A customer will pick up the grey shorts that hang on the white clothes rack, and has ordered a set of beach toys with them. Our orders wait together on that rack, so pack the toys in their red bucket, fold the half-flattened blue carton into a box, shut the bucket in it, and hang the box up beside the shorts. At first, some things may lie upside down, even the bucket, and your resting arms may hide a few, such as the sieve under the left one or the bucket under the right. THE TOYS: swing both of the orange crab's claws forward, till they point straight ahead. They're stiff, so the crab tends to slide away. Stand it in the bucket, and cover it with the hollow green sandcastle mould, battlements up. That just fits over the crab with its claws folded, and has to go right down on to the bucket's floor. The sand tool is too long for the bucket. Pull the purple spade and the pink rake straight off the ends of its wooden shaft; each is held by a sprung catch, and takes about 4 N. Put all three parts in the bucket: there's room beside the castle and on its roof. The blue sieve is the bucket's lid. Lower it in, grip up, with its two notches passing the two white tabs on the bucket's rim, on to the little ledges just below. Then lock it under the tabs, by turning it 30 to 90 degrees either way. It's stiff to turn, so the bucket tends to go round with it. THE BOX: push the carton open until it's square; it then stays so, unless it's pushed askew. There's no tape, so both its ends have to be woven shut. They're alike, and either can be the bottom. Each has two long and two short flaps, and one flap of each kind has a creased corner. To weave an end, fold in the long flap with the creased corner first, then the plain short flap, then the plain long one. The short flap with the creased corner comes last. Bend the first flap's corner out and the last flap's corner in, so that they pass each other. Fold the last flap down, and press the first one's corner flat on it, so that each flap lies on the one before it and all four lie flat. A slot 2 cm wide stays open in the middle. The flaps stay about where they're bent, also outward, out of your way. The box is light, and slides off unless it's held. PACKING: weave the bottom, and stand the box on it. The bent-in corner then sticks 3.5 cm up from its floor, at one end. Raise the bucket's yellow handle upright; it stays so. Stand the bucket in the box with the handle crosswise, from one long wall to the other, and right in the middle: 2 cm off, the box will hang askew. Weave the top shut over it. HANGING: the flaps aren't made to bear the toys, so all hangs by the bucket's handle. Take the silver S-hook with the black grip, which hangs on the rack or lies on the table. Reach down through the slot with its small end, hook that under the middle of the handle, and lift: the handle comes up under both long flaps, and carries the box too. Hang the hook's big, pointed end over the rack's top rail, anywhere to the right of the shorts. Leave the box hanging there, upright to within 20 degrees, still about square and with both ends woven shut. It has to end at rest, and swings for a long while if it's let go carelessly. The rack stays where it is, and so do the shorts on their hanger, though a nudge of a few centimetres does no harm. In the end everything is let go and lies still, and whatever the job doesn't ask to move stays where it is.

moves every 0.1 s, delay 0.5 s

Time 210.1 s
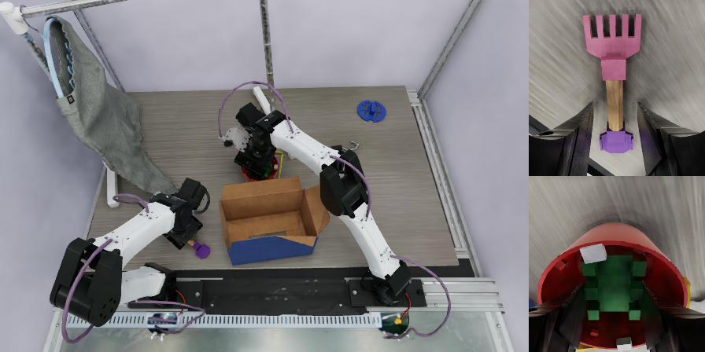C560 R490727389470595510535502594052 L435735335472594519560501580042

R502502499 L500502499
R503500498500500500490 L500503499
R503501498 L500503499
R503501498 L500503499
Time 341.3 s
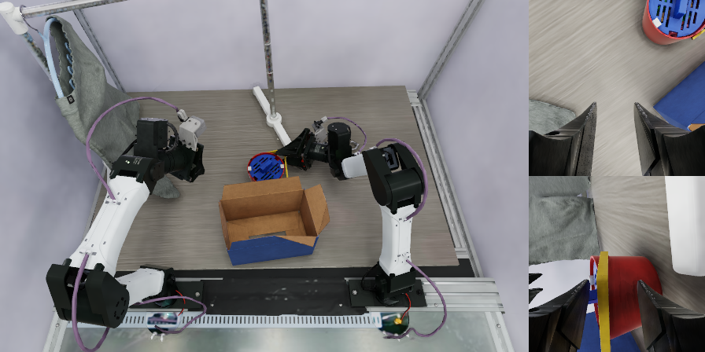C560 R507720400412528539531595501050 L450688370542568561584496447035

R499494501 L500491502506504501500
R499494501 L500491502506504501500
R499495501 L500491502506504501500
R499494501 L500491502506504501500
R499494501 L500492502505504501500
R500495501 L500494502504503501500
R499495501 L500497502
R499495501 L501498502
R499495501 L500498501
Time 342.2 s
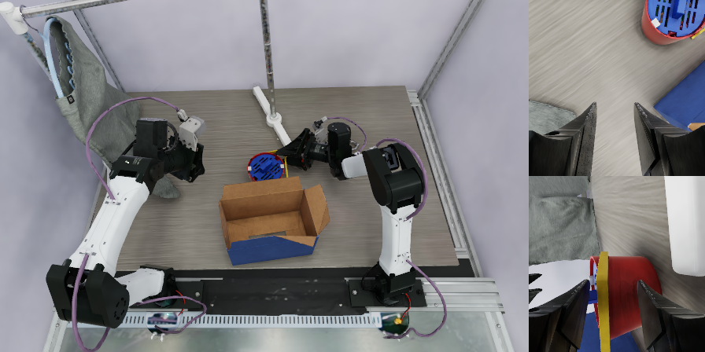C560 R507720400412528539531595501050 L450688370543567561584496445035

R499494501 L500498501
R499495501 L500498501
R499495501 L500498501
R499495501 L500498501
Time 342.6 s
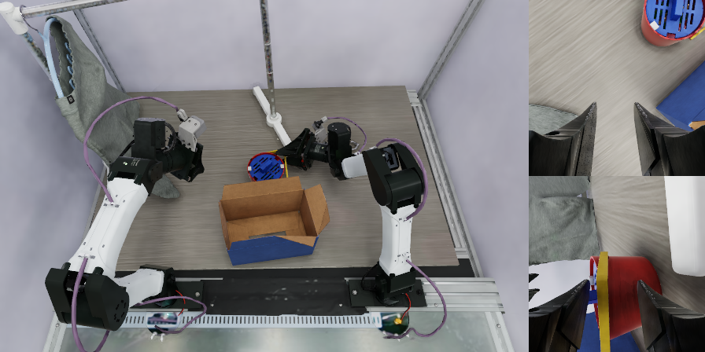C560 R507720400412528539531595501050 L450686371544565562582499443035

R499495501 L500498501
R499495501 L500498501
R499495501 L500498501
R499495500 L500498501
R500497500 L500498501
L500498501
L500498501
L500498501
hold
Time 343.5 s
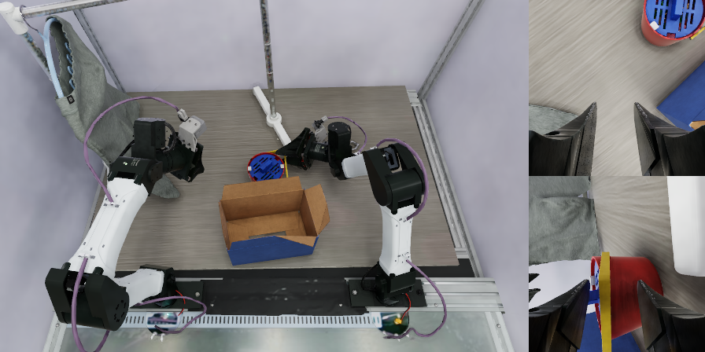C560 R507719400412528540531595501050 L450686371544565562582499443035

R498498506501500498500 L500498501
R497495512503501496500
R497494510502500497500
R497495505500500499500
R498500499498499500473
R498502498497499500473
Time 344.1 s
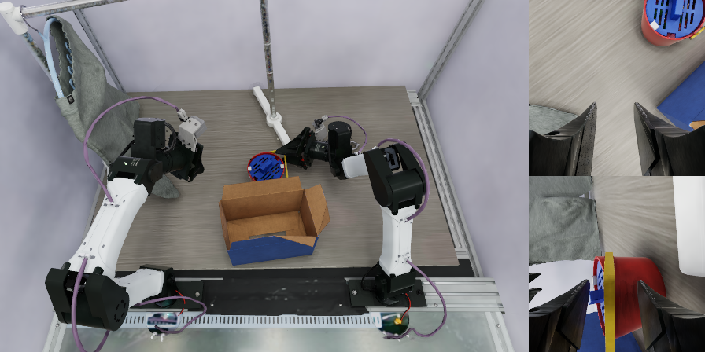C560 R507718400412527540531595502050 L450686371544565562582499443035

R498501498498499501480
R498501498
R498500499
R498501499
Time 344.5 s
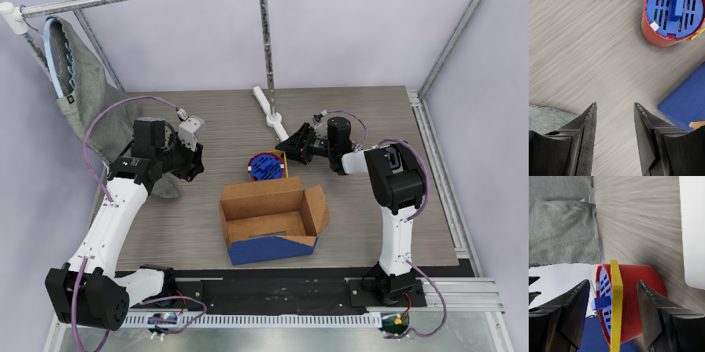C560 R507717403413528541533594505044 L450686371544565562582499443035

R498501499
R494491497500502493500
R490482494501504485500
R487479491503506478500
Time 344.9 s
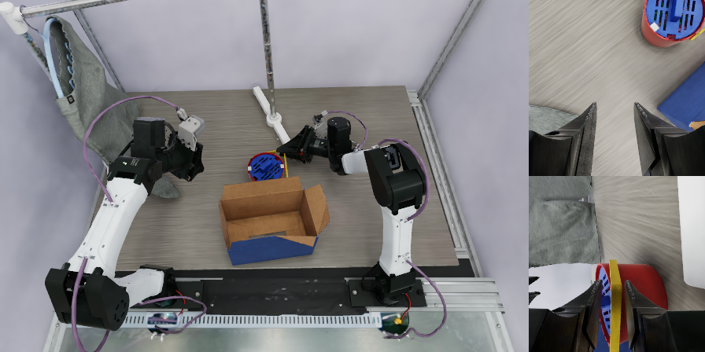C560 R507717403413528541533594505023 L450686371544565562582499443035

R485478489506506474500
R487491489505505471500
R494506489501505469500
R499513490499505467500
R501514489499504467500
R501512487499504467500
